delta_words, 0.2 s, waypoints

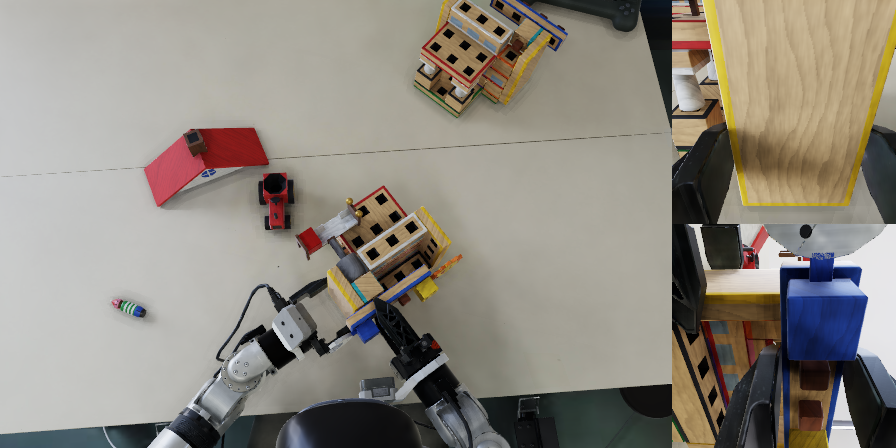R 57 821 154, -58 2 82, 0 -100 2, 31. L 15 889 180, 82 1 58, 58 1 -82, 63. Camera 950, 0 95 31, 100 0 0

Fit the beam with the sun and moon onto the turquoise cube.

R tipaway 0 close 11 L right 0 tipaway 0 close 14
